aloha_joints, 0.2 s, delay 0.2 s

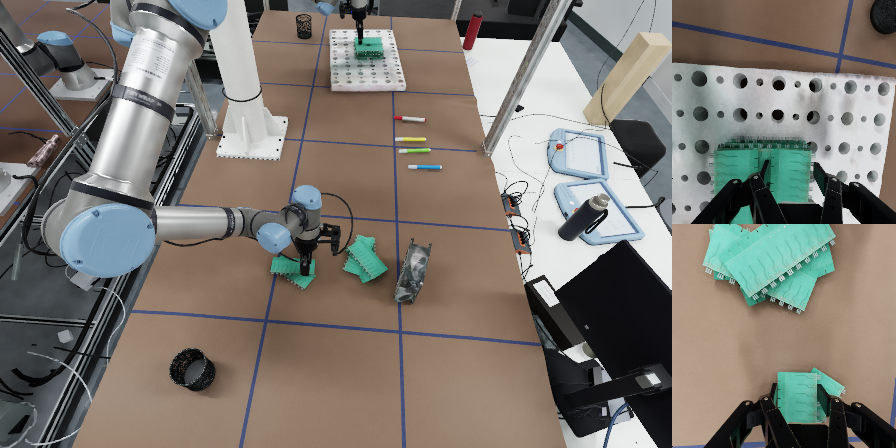R joints 38 -109 104 -55 114 54, 298 -614 12, -5 -12 -99, 4 -99 11, 65. L joints -61 -77 -97 -125 -122 -229, 427 701 86, 9 7 -99, -11 99 6, 71. Camera 419 -1140 1004, -3 57 -82, 100 7 1
[-1.065, -1.350, -1.686, -2.181, -2.132, -3.991, 0.81, 0.656, -1.910, 1.813, -0.952, 1.987, 0.951, 0.75]

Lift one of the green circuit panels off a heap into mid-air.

[-1.092, -1.338, -1.765, -2.104, -2.145, -3.934, 0.90, 0.685, -1.931, 1.892, -1.011, 2.001, 0.948, 0.30]
